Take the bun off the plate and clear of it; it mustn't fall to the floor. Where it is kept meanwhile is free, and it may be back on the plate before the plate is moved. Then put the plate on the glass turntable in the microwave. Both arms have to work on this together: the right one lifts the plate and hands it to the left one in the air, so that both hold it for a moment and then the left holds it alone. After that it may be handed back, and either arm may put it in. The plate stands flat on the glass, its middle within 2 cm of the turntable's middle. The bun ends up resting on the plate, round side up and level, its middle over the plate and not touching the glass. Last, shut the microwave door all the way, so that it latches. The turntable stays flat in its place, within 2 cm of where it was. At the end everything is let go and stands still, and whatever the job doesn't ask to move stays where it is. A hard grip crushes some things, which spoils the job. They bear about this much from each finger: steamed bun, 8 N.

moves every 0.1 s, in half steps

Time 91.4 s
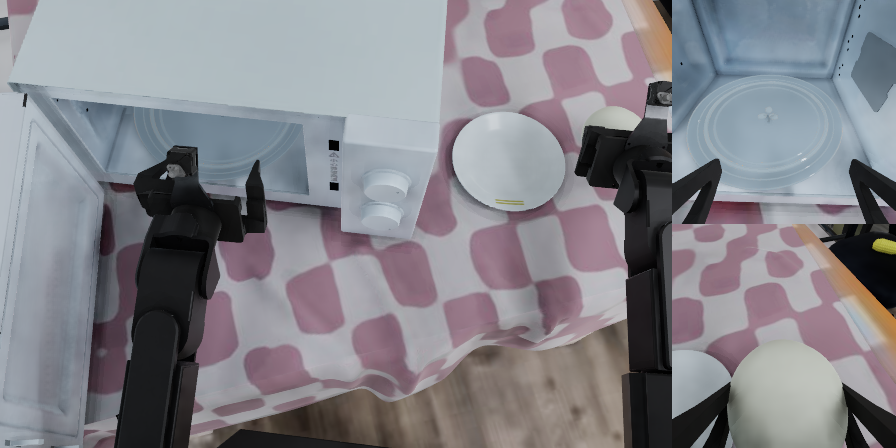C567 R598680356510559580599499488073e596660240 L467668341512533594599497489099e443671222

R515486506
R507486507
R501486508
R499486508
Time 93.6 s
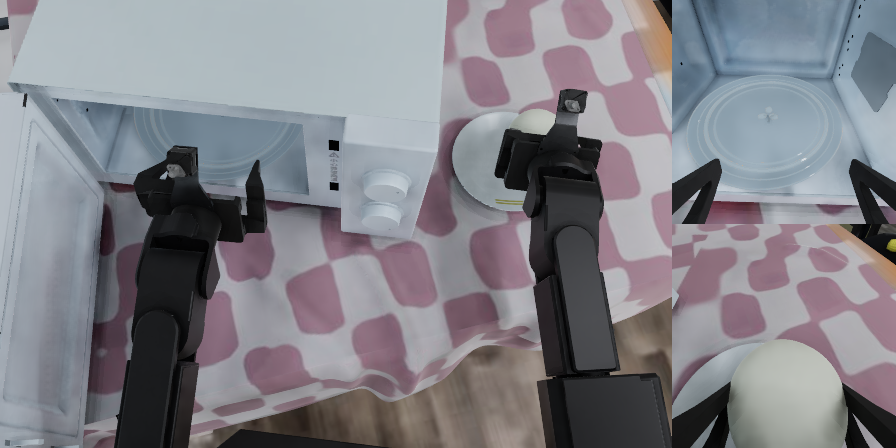C567 R572683358511556582599501486073e579665242 L467668341512533594599497489099e443671222

R458532489
R474538489
R482542486
R480534486
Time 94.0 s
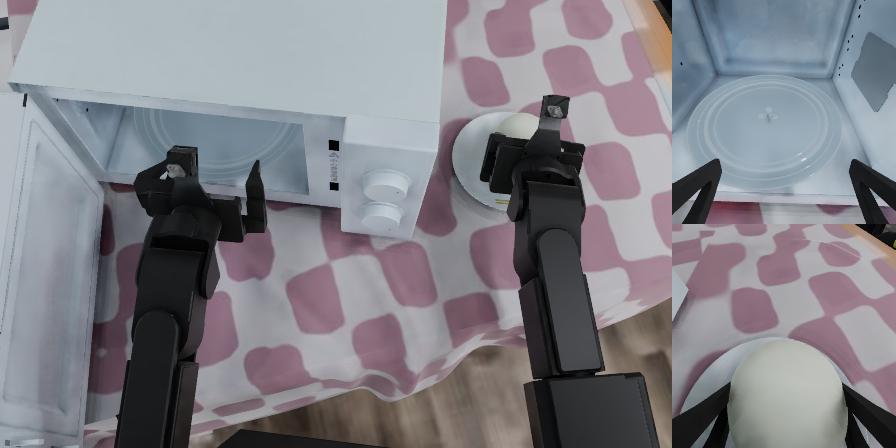C567 R568687358510556582599501487073e577666242 L467668341512533594599497489099e443671222

R480530488
R485530490
R485534490
R483534490
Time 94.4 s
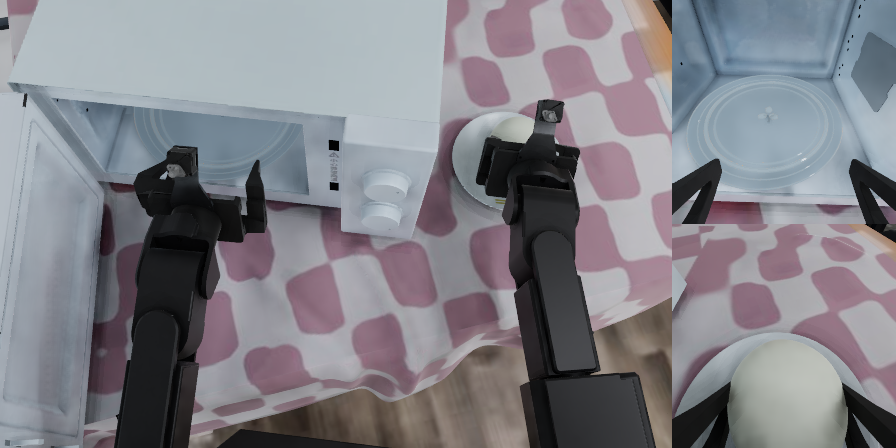C567 R568689358511556582599501487073e576666242 L467668341512533594599497489099e443671222

R482534488
R482528488
R486522488
R487518490
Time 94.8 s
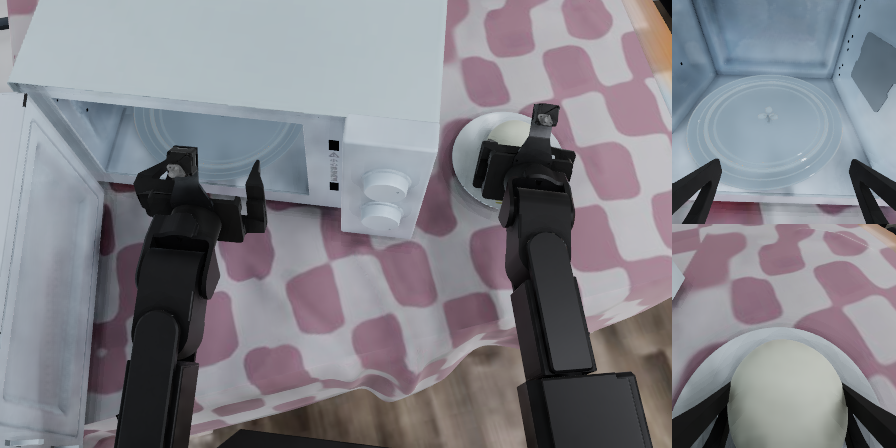C567 R567691358510556582599501487073e576666242 L467668341512533594599497489099e443671222

R487516490
R487516490
R487518490
R489514491
R495508495
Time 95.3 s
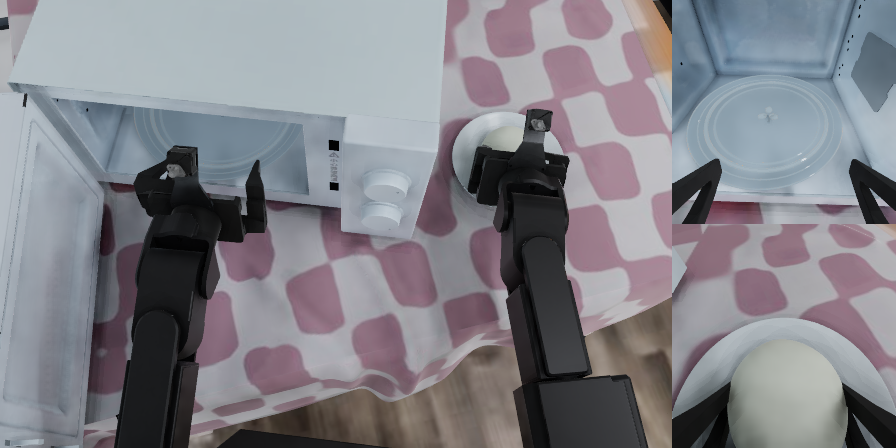C567 R566693357510557581599501487073e575666241 L467668341512533594599497489099e443671222

hold
hold
hold
R500500500500500500523
R500500500500500500523
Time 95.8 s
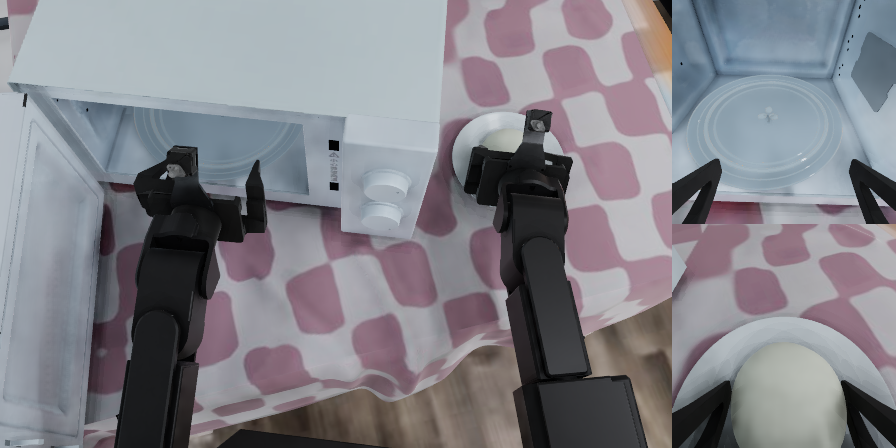C567 R566693356510557581599500487088e575666241 L467668341512533594599497489099e443671222

R500500500500500500513
hold
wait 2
R496478484500502502500
R494456470501504506500
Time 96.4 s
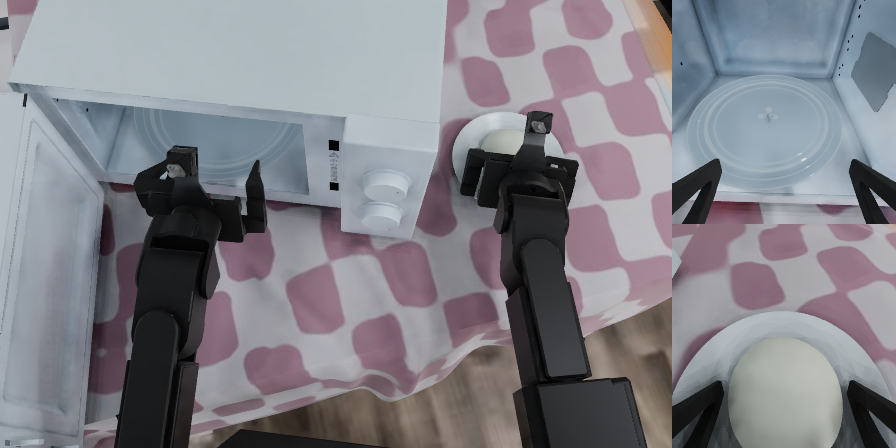C567 R566693354511560580599501486095e574667240 L467668341512533594599497489099e443671222

R492442467508506513496
R493440473510510517500
R495456476509516523486
R497470476510520529489
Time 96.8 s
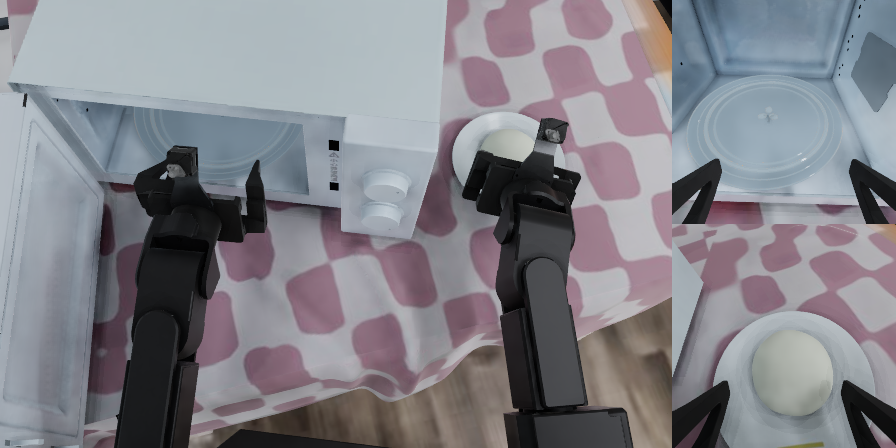C567 R563685348510558581597513479082e571669234 L467668341512533594599497489099e443671222

R499480476508520531484e477508475
R503482475508522531490e481506474
R505480477509520527483
R497480476510520529489
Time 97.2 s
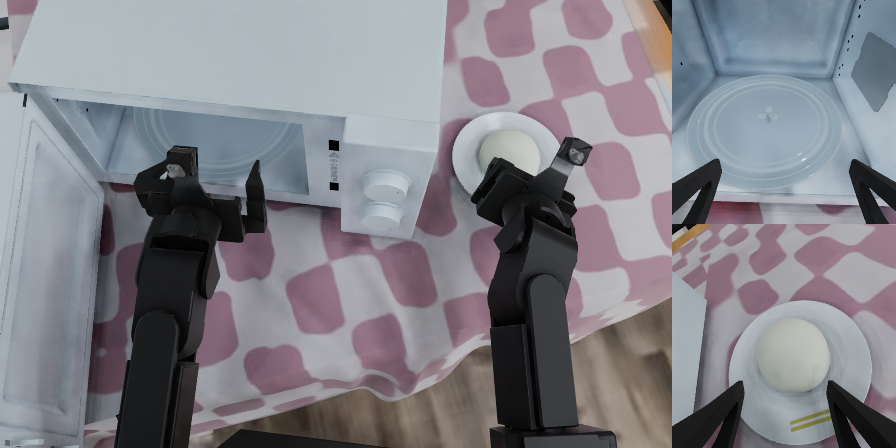C567 R563684343510557582588534466060e565671229 L467668341512533594599497489099e443671222

R499484474508522531483
R501484476508522531490e483504480
R505486479510522531488e492502483
R504486483509518527493
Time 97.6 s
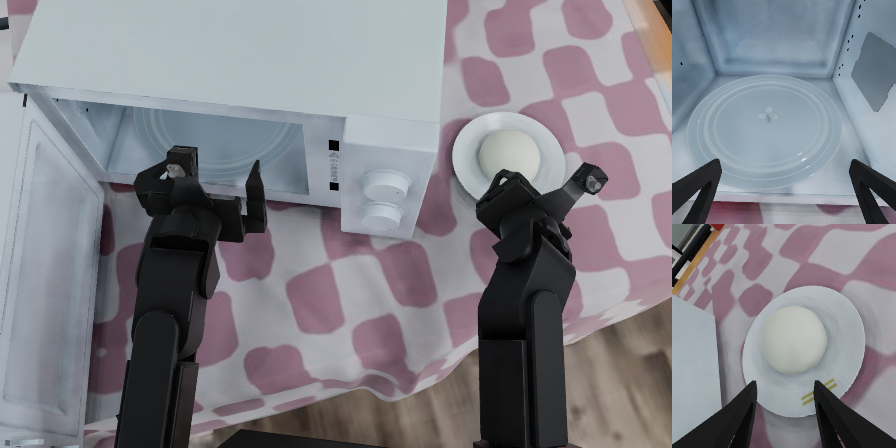C567 R562683339509555583572554456041e559672225 L467668341512533594599497489099e443671222

R506496483508522529493
R504500485508522531500e482502486
R502506486506520532500e496502486
R512504486505518526500
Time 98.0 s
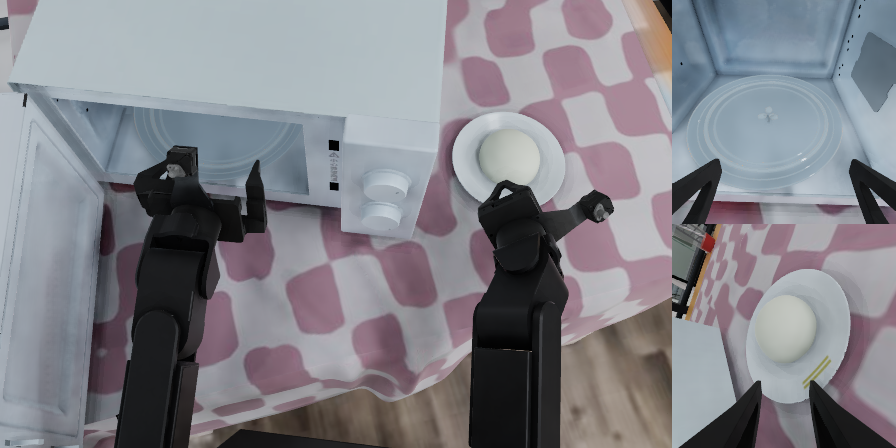C567 R561685336509554583551570449036e554672223 L467668341512533594599497489099e443671222

R511502489507520527500
R510504487508524531500e484500486
R502506486506522533493e492500485
R512504486505518524493
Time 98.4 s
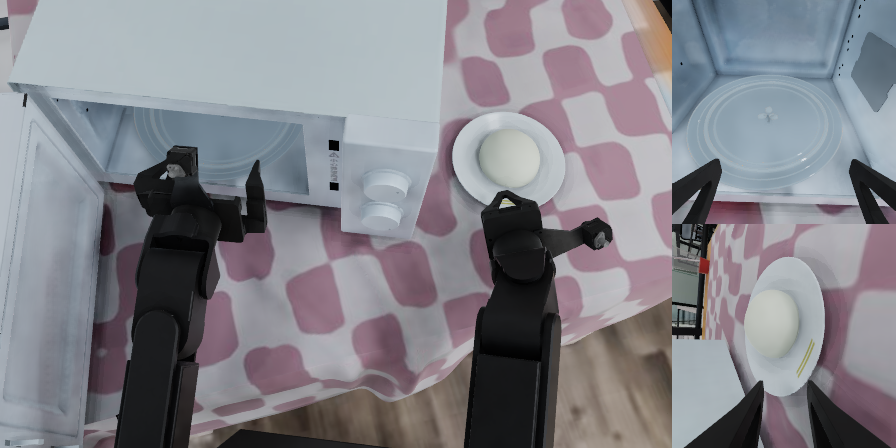C567 R560687334509554584526580446031e550672220 L467668341512533594599497489099e443671222

R511502489507518525495
R508504487508520529500
R505502489505514522500e507502489
R511502491504516518500e519504490
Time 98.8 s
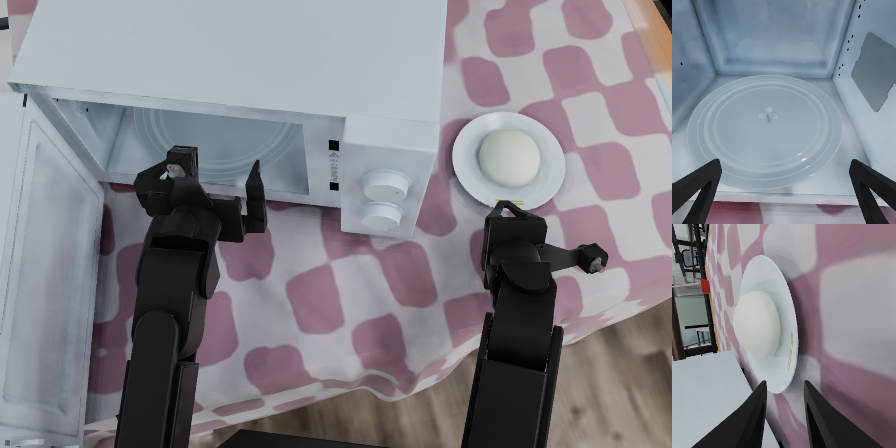C567 R560689332509553584504585447028e545671218 L467668341512533594599497489099e443671222

R517498492506514515500
R513500490504514518500
R507498495503508510500e505500493
R506492499e520502496
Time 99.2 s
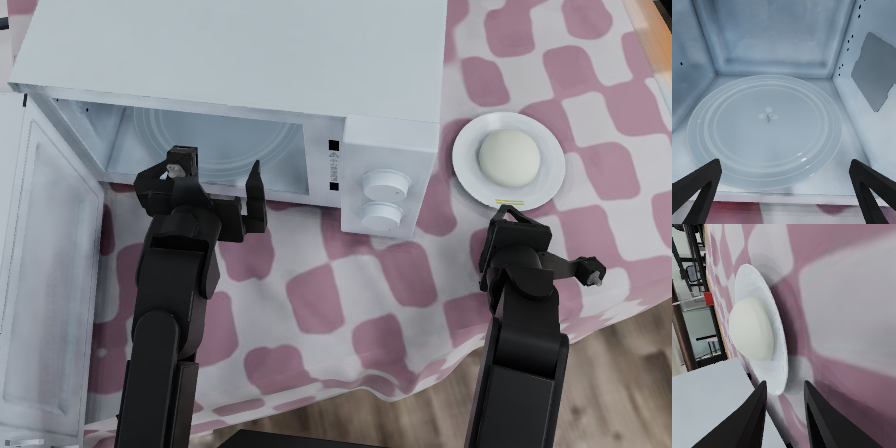C567 R560690331509552585492585448028e545671217 L467668341512533594599497489099e443671222

R512492499
R512492499
R510492499
R508494499
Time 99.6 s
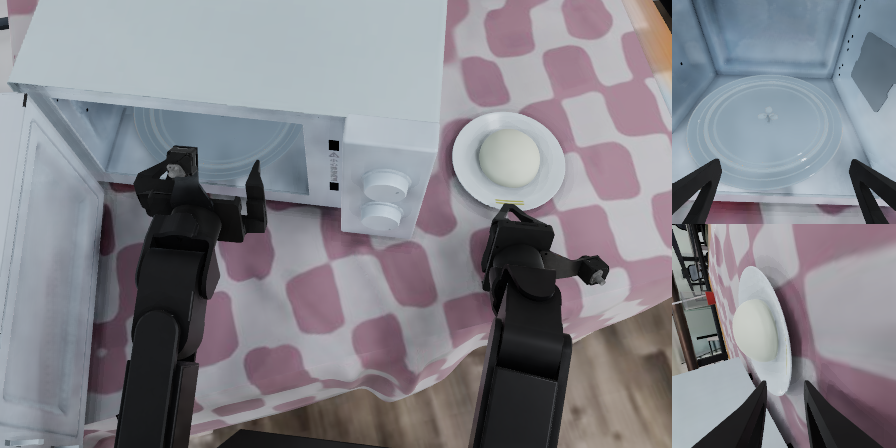C567 R561689331510551585493586449028e547671217 L467668341512533594599497489099e443671222

R508498499
R504500500
hold
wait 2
R503510510
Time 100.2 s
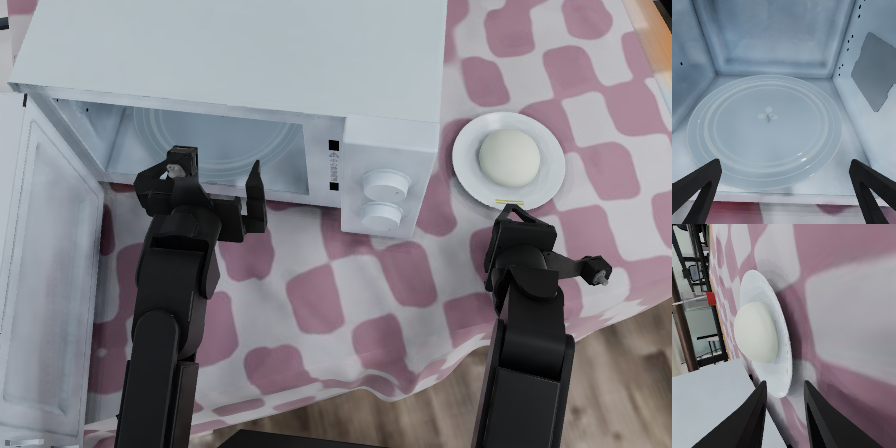C567 R562689331510551585493586449028e548672217 L467668341512533594599497489099e443671222

R507522521
R507528527e543504523
R506530530e552502528
R506512533497496494500
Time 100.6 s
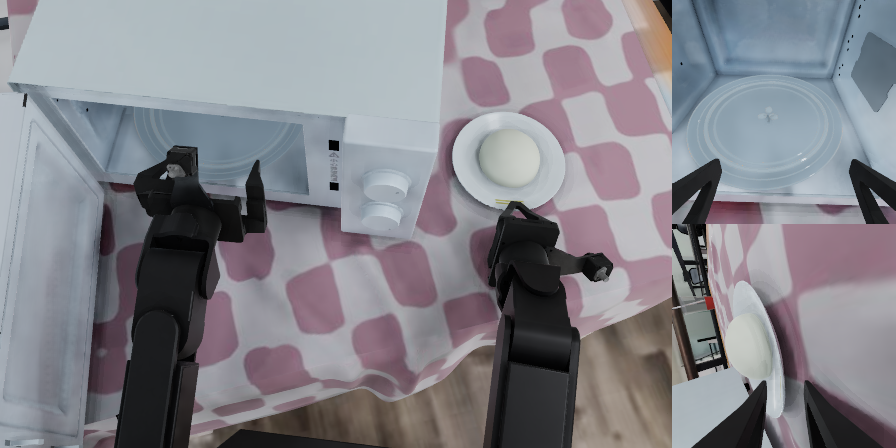C567 R565693334511551585493586449028e554672218 L467668341512533594599497489099e443671222

R496508535
R489504528
R490506519e530500516
R491506509502498502491e537500505
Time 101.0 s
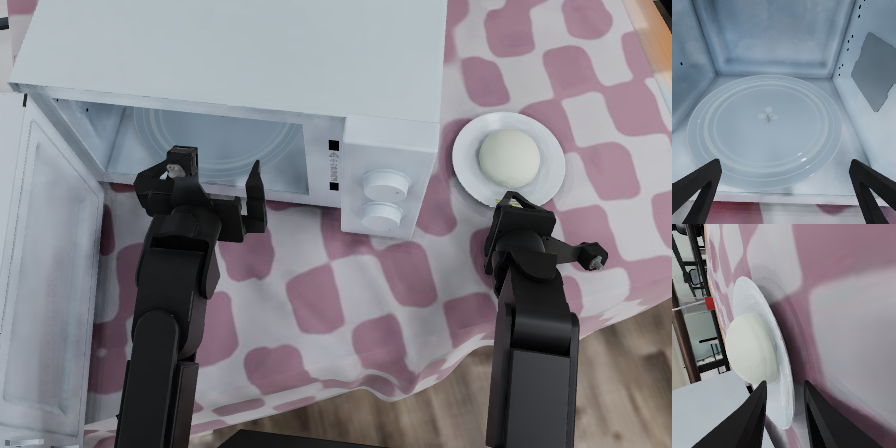C567 R563693338510551586492586450026e557672222 L467668341512533594599497489099e443671222

R499504504503496494491
R500506500502500498485
R494506501502500500487
R493490495506500499490e523500489
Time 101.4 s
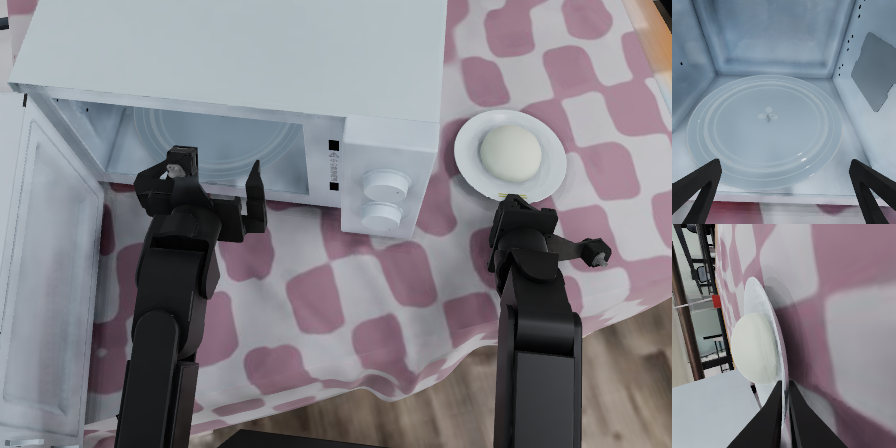C567 R564692338511548587493588453005e561672221 L467668341512533594599497489099e443671222

R493474489510498499500e528500482
R494460483509496495500
R496444486512500499500
R492448501510500501496
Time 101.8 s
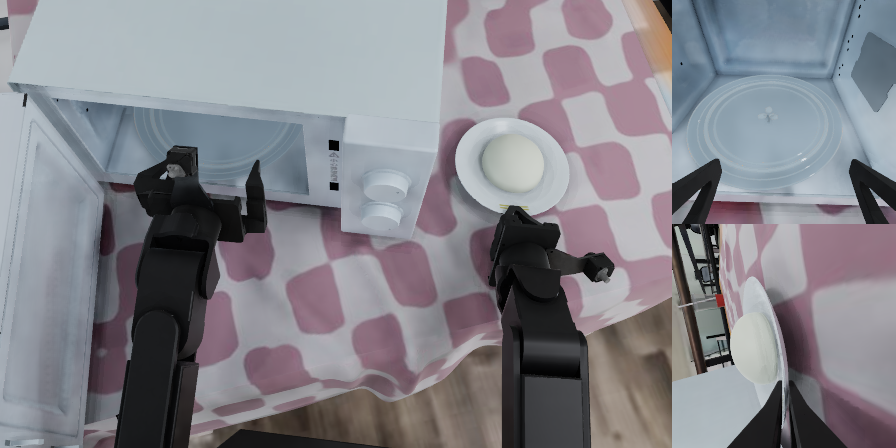C567 R564690334511546588494589454004e564672216 L467668341512533594599497489099e443671222

R493464509508498501496e509500505
R493478511506498501496e511500507
R495480511506498499496
R501480510
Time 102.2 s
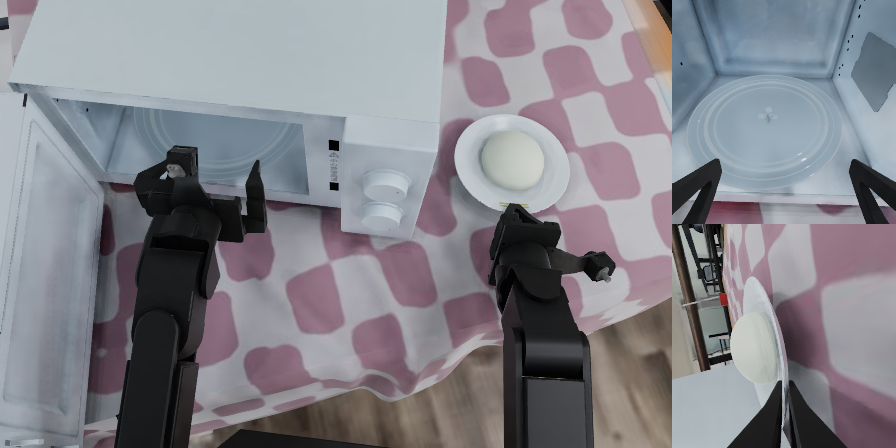C567 R563688333511545589494589455004e564672216 L467668341512533594599497489099e443671222

R499480510
R499484508
R499486508
R499490506
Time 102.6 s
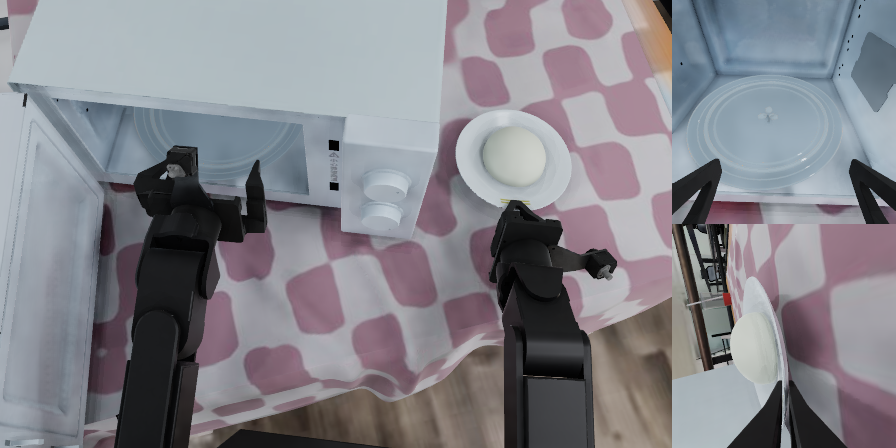C567 R563686334511544589494590457004e564672216 L467668341512533594599497489099e443671222

R499492504
R498498502
hold
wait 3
R495500472500494498496
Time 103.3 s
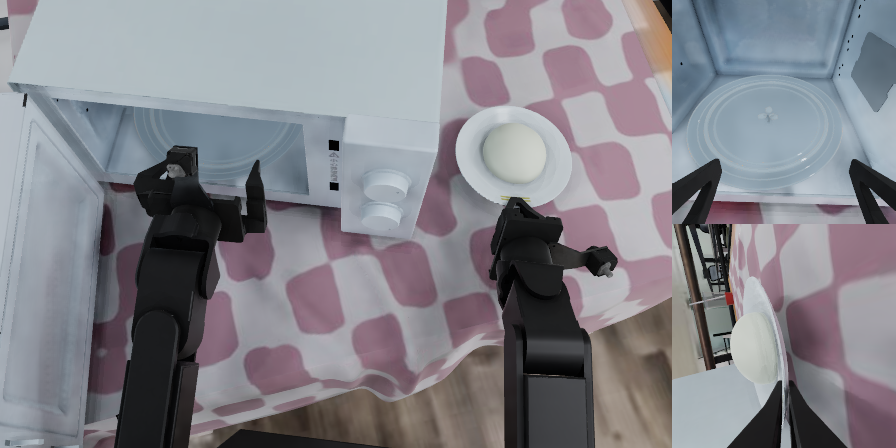C567 R563685335510543590495590458004e565672215 L467668341512533594599497489099e443671222

R491498443500488498496
R492498418500484498496
R497510410498486496496
R494504416498486496496 L500502480498494484495
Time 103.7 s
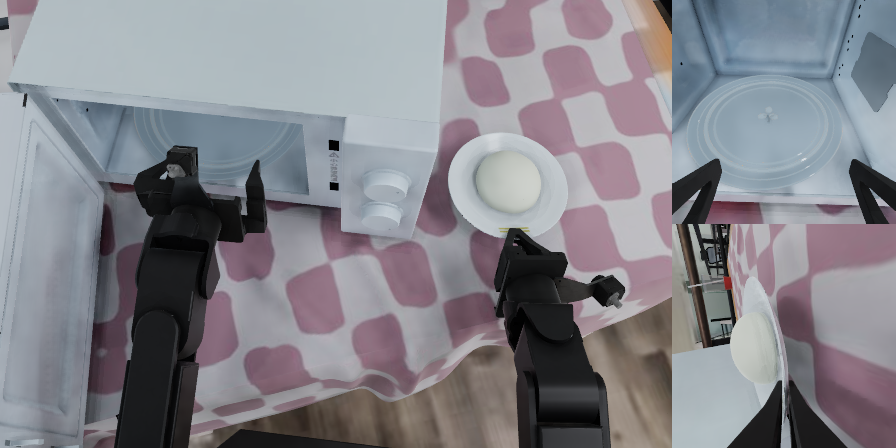C567 R561685321502542591500591458004e569671203 L467668341512532594599495489099e444671221

R490496423500486498496 L499502460494488470495
R490494423502486498496 L499504444492484465492
R492496420500484498496 L503504443493484463494
R492502416498484498496 L498500448496484464492
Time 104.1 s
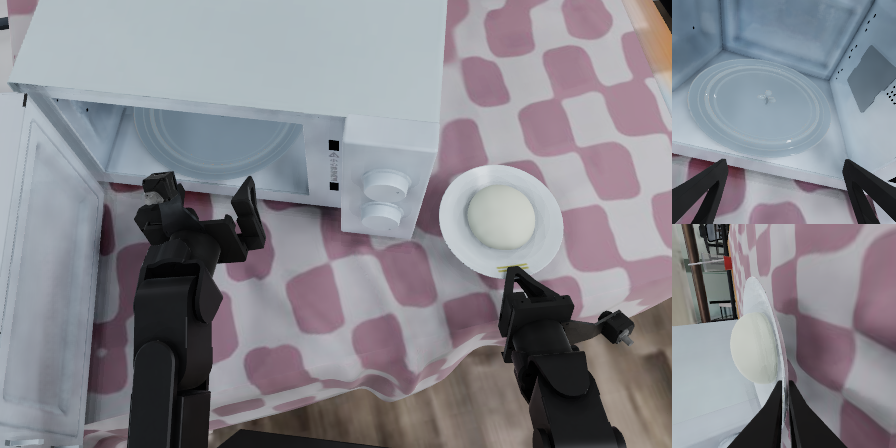C567 R559683308492541591506591459004e575668190 L467669332511534593596472499088e450671212

R494500418500486498496 L498500448494484465495e518492449
R490498419500486498496 L497502446494484465492e508490449
R488500419498484498496 L505500445494488468494
R479500426498482498496 L504500447494486468491
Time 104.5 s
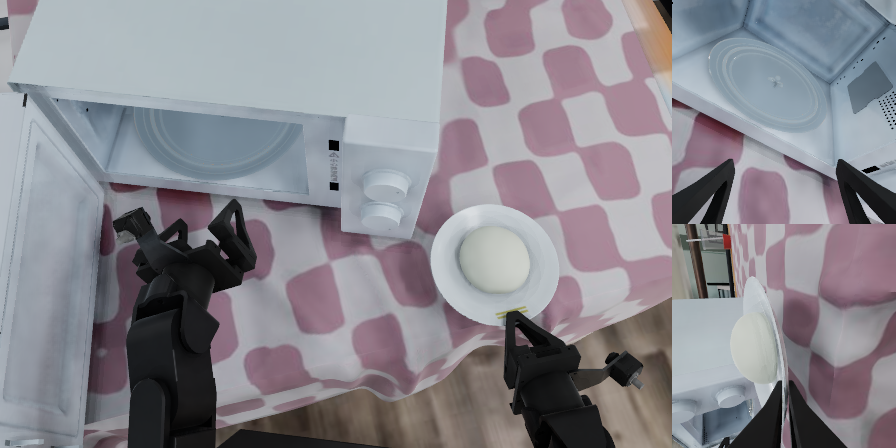C567 R556683294483540590511591461004e580662177 L466670323509536593586449511077e454669203

R472498437498484498496 L506498447493484463494e520486447
R452498454498480498496 L497500446494484465492e502484449
R437496463498478500496 L501498445496488470495
R432496468498478500496 L499498446494488468492
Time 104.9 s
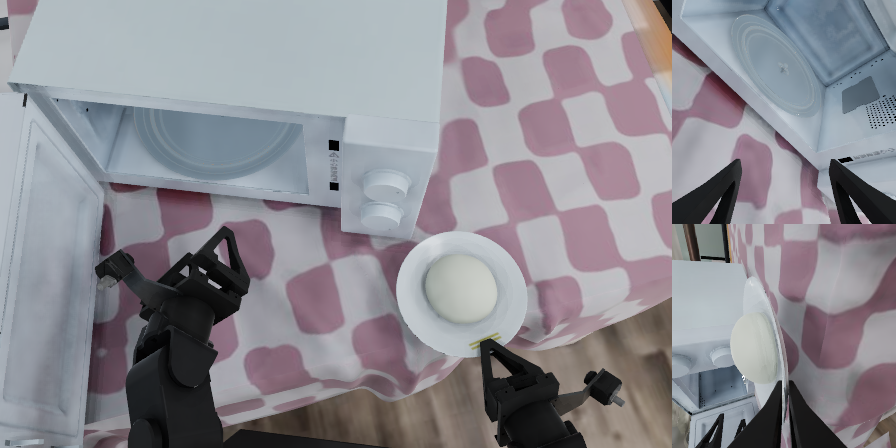C567 R546682286471541587517591463004e583659172 L466670313510537592568430521067e457666193

R432494470500478500496 L499500446494484465494e506480449
R432496472498478500496 L495500446494482465491e496478448
R434498474498478498496e492502501 L501500445492490471494
R460498483498486500496e490502497 L500496468496494484492e486484469
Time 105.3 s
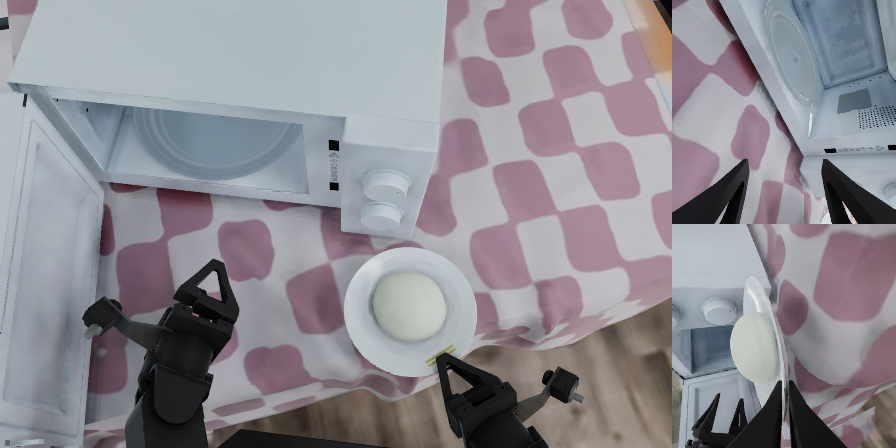C567 R533681282458541581524591466004e584659174 L466671304509540591547417532055e459662184

R459494493498488502496 L496496468498490480495e488484469
R442492501498484500496 L505496459496492470500
R452488504500488502496e493514525 L494500465494494487495e484480468
R455482514502488504496 L492500465496488482495e488480465
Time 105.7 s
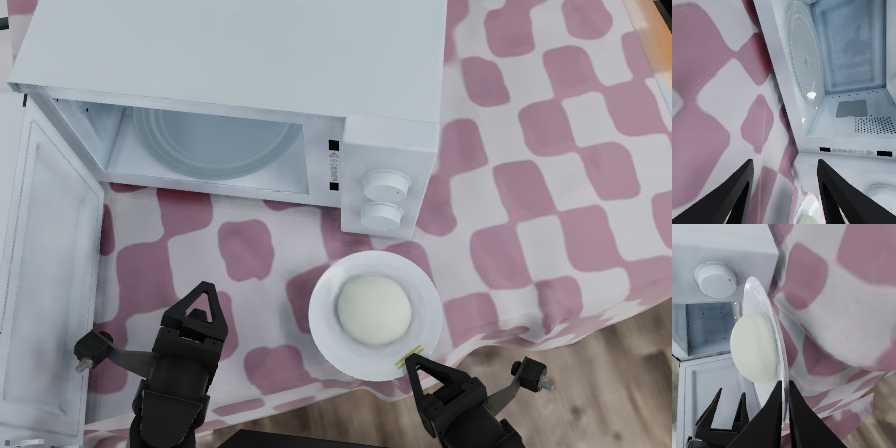C567 R525681282451542576527590467004e583662178 L466671298509541591529412537048e458659178

R445488513500484502496 L501496460497490472500
R457488513502488502496e490516533 L500502464494494485494e486478466
R453492514500488502496 L494502465496488480494e492474465
R472506501496492499496e490510519 L503496479498496484500e481484478
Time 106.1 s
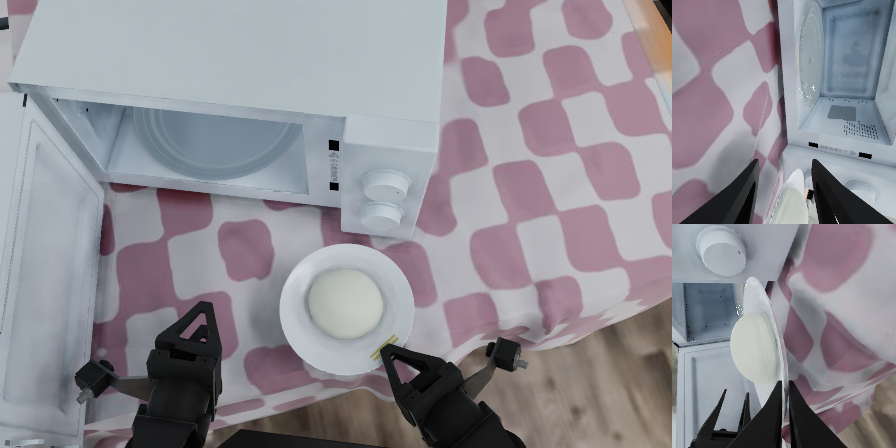C567 R517678285444541572529591470004e581665185 L466671292510541591511409540040e457656173

R453498512498488502496 L493504463494492485500
R444500521498486500496 L497498476499496488500
R431498531500484500496 L490500483e462486487
R434500536498488502496 L495498495e450496500
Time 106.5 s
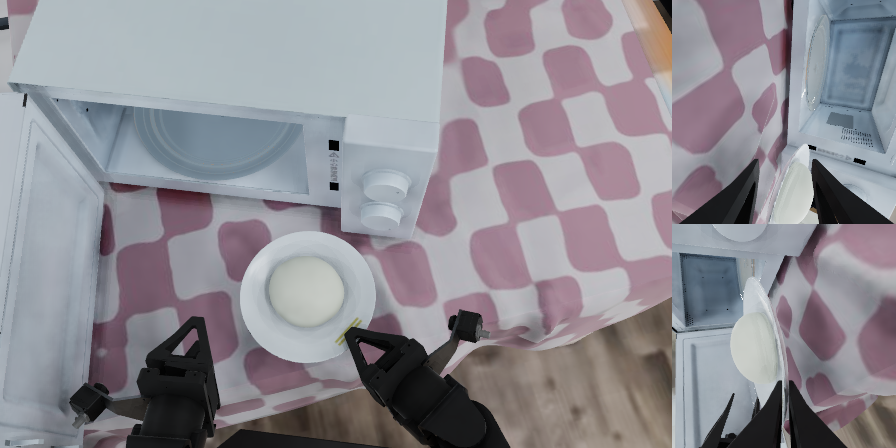C567 R506676290437540566532591474004e578669196 L465671289508542591503409542040e455653169

R436506536496490500496 L503496496500506504500
R436508536496492500496 L501500494
R436508538498492500496 L503500496e466496502
R442512533496492499496 Le456496503
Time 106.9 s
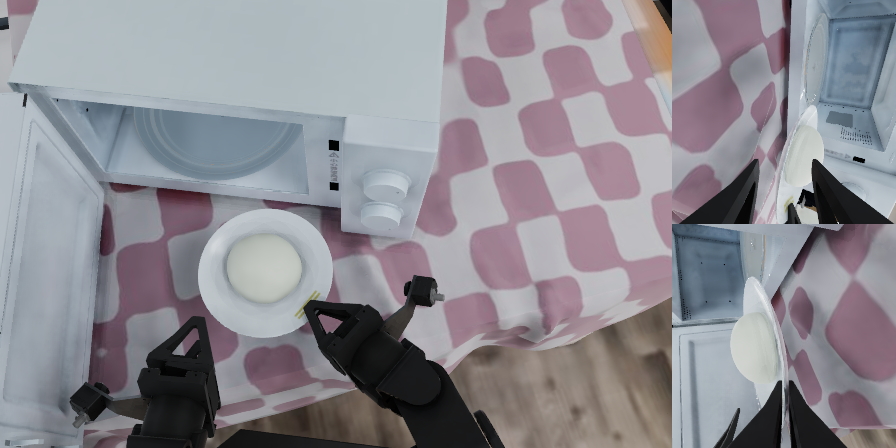C567 R494675297433540562533591476004e571671208 L466671288509542590504409541040e450653170

R449510528496492499496 L501500496500506502500
R457508524498494500496
R473510513
R477512509496498499496 Le467500508
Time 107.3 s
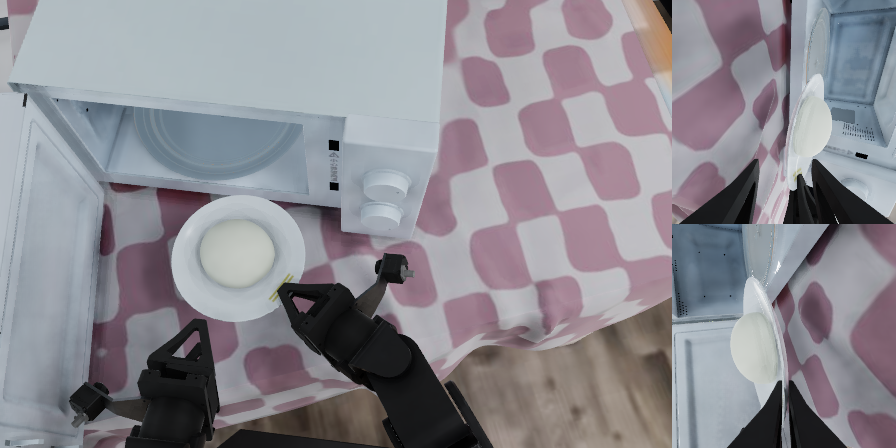C567 R488675301431540560534591478004e567672216 L465671288509542590504409542040e446652170

R479512509e496500529 Le463500509
R475506511498496500496e496498533
R479506509
R487512508
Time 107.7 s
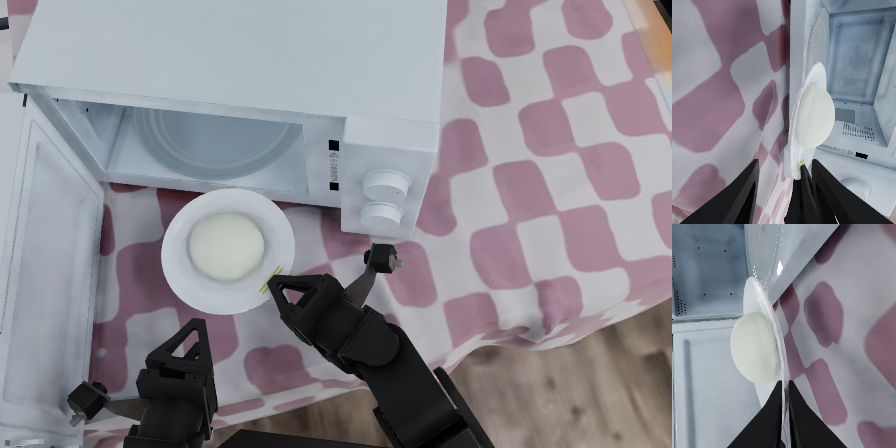C567 R485674304430540559535591479004e566672221 L465671288510542590506409542040e443652171

R483510506496498500496
R481506506 Le479500507
R483506508496498500496 Le477500507
R486506504e500498520
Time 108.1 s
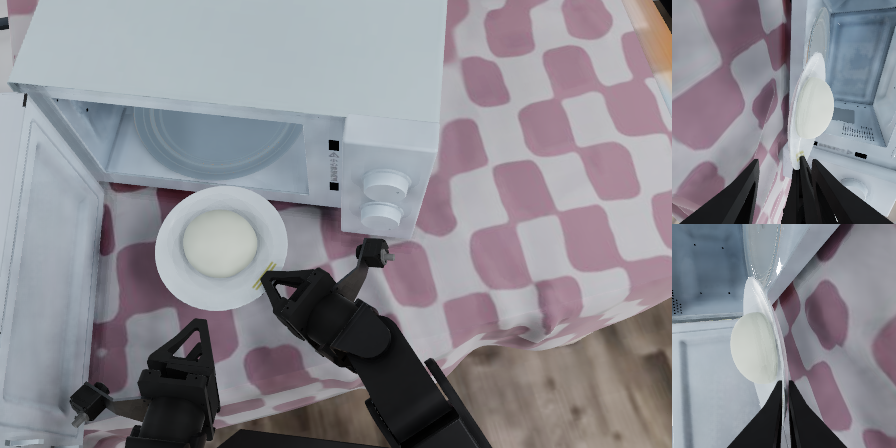C567 R482675305429540558534591478004e565672223 L466671288510542590505409542040e441652171

R490508501e504498514
R498510498
R504514498
R504516498
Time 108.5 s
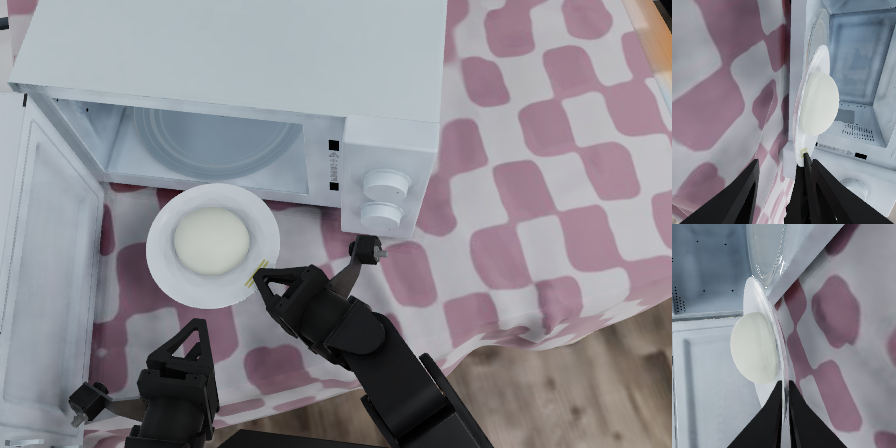C567 R481674306428540557534592479004e565671225 L465671288510542590505409542040e440652171

R504516498
R504514498
R502508498
R500504496
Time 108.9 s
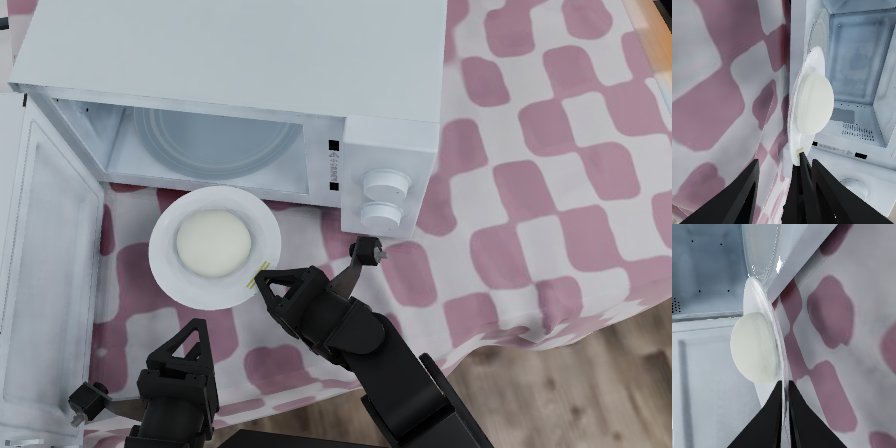C567 R481675305429541557534591478004e565671225 L465671288510542590505409542040e440652172

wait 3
L500506520500500500495
L500510534502500500495
L499506538
L498506536504500500495
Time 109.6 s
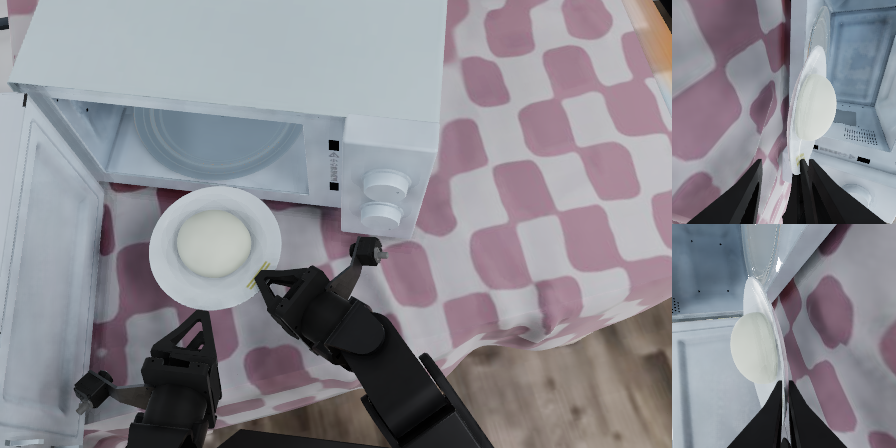C567 R481675305429541557535591478004e565671225 L466673291510542590505409541034e440654175

L498508532502500500495
L498508532
L497502527
L499502522502498500496
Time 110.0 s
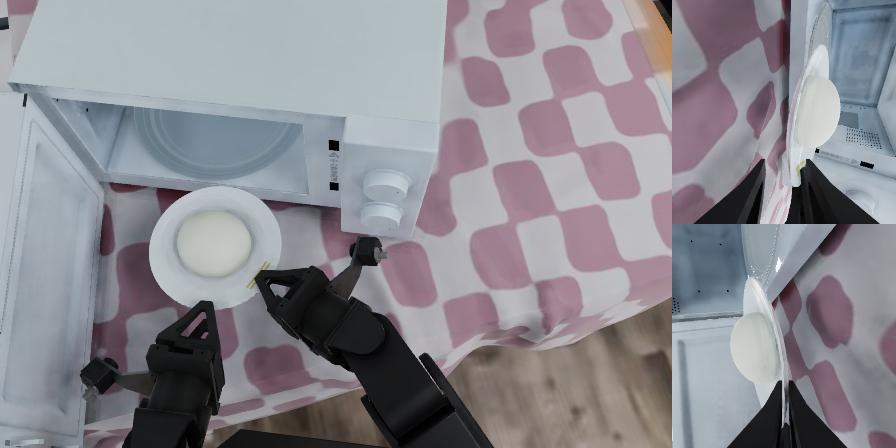C567 R481675305429541557535591478004e565671225 L466674295511542590505409541030e440657178

L499504522502498500495
L499502526
L499502526e495514527
L499502524e495512525
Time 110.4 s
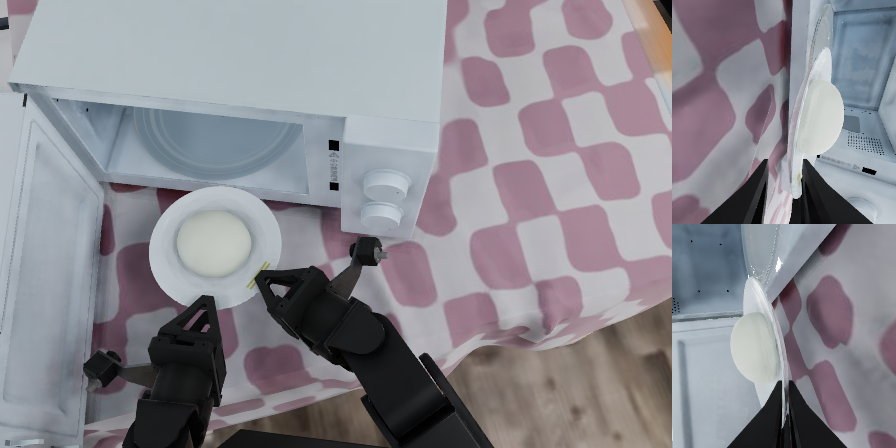C567 R481675305429541557535591478004e565671225 L466675297510541590504409541026e440658181

L498500518
L502500514
L501498512502500500491
L501496512502500500491
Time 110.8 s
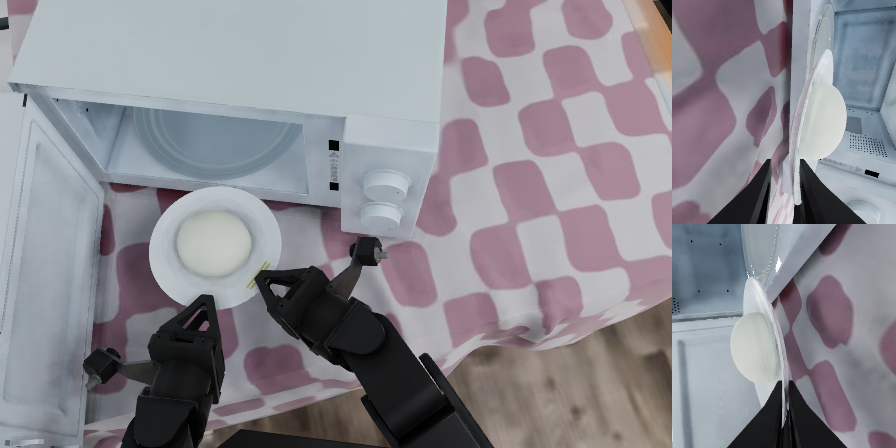C567 R481675305429541557535591478004e565671225 L466676298510542590504409541019e439658182

L502494514502500500486
L502494514502500500488
L501496510502500500491
L500500504500500500495
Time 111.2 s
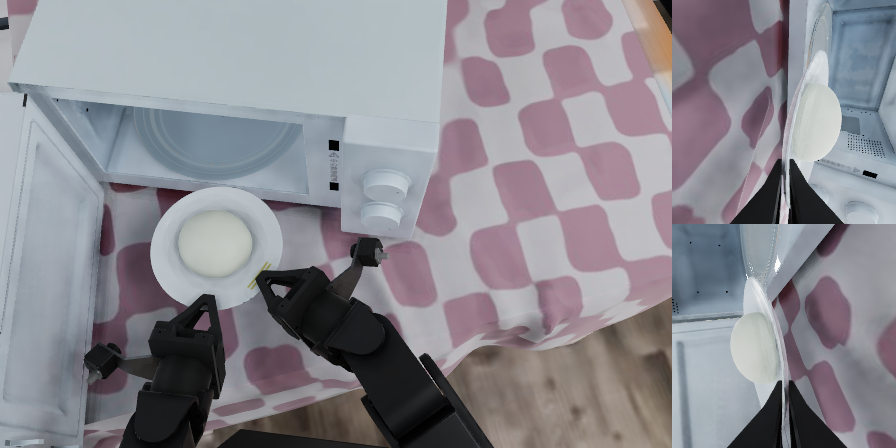C567 R481675305429541557535591477004e565671225 L466675299511541591504409541006e439659183

L500502502500500500495
L500500504500500500495
hold
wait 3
R500500500500498500522
